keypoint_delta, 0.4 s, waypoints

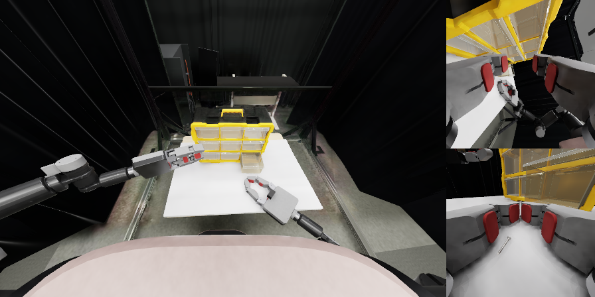R 133 654 338, -72 8 69, 69 1 72, 8. L -101 456 380, 89 8 44, 20 -95 -24, 61. Base. Camera 672, 0 75 66, 100 0 0

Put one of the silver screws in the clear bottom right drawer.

R502496500503501504497501498 L500500500499504501501495499 B500500500
